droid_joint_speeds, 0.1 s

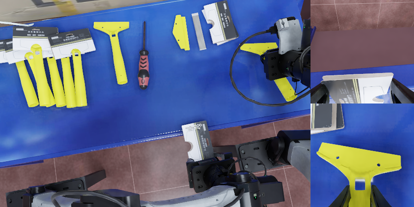R joints -10 60 33 -36 -10 -9, 243 -324 69, 46 9 -88, 4 -100 -8, 22. L joints -96 132 106 -71 -23 83, 19 -108 25, 39 8 -92, -1 100 8, 67. Camera 75 7 799, 15 -3 -99, -20 -98 0

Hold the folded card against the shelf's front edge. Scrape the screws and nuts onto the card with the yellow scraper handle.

[-0.35, 0.88, 0.10, 1.06, -0.31, -0.25, 1.00, 0.34, -0.08, -0.13, 0.21, 0.00, 0.36, 0.73]
